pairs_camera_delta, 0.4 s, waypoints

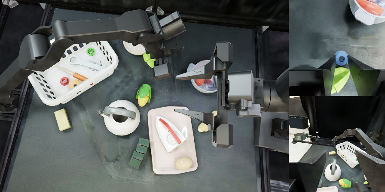R 71 -4 385, -98 -3 22, 6 -99 15, 60. L 78 -132 728, 38 21 90, 10 96 -26, 22. Camera 712, 2 -27 -96

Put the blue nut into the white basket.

R: position x=+0 y=+0 z=+0 rotation rx=-0.1 ry=-0.3 rz=-0.1 grip=-1 | L: position x=+4 y=-8 z=-21 rotation rx=+0.1 ry=+2.4 rz=-0.6 grip=-18
